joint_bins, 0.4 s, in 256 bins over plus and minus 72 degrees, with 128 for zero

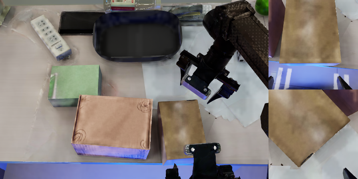R joints 8 120 107 -88 -24 -131, 346 -177 117, -27 38 -88, 70 71 9, 87. L joints -86 126 108 -72 -45 -82, 146 -121 125, 69 4 -72, -4 -99 -9, 77. Camera 1 0 851, 45 -1 -89, -11 -99 -4

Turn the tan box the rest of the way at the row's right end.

128 129 125 131 128 128 254 128 129 126 130 128 128 221
